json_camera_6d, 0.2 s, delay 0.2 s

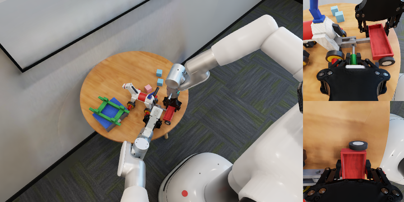R 102 34 1013, 4 51 86, 92 32 -23, 39. L 18 75 992, 28 -46 84, 91 41 -7, 13. Camera 932, 0 -50 -86
{"right": {"position": [0.102, 0.034, 1.013], "rotation": [0.395, -0.798, 0.455, 0.918, 0.320, -0.235], "gripper": 0.039}, "left": {"position": [0.018, 0.075, 0.992], "rotation": [0.314, -0.785, -0.534, 0.908, 0.412, -0.071], "gripper": 0.013}}

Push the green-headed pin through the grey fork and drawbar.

{"right": {"position": [0.101, 0.034, 1.013], "rotation": [0.395, -0.798, 0.456, 0.918, 0.320, -0.235], "gripper": 0.000}, "left": {"position": [0.022, 0.063, 0.997], "rotation": [0.318, -0.786, -0.530, 0.910, 0.409, -0.060], "gripper": 0.000}}
